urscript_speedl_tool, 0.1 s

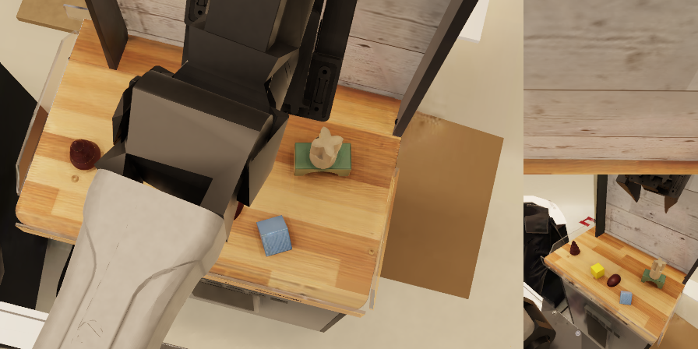R 6 552 256, 17 69 70, 97 0 -23, 67. Camera 768, 0 96 28, 100 0 0

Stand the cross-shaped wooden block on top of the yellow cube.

speedl(in_tool([-0.218, 0.155, -0.001, 0.45, -0.26, -0.51]), a=5)
rq_move(25)
